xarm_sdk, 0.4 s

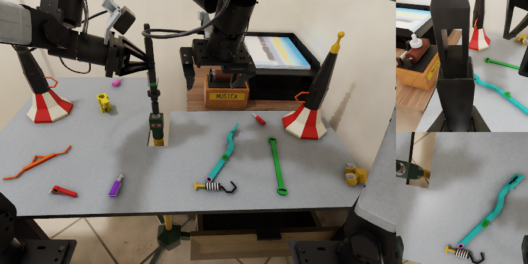R 297 -53 202, 28 15 -95, 22 -97 -8, 98. L 348 91 223, 27 -90 -34, -96 -29 1, 16. Camera -166 -14 465, 75 -2 -66, -1 -100 3
right.set_servo_cartesian([297.1, -53.1, 201.5, -174.9, -18.0, 11.2])
right.set_gripper_position(850)
left.set_servo_cartesian([348.0, 90.8, 223.4, 179.1, -70.1, -72.4])
left.set_gripper_position(137)

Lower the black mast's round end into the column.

right.set_servo_cartesian([296.9, -53.0, 201.5, -174.9, -17.9, 11.2])
left.set_servo_cartesian([345.0, 90.9, 218.4, 178.5, -69.9, -71.7])
left.set_gripper_position(0)
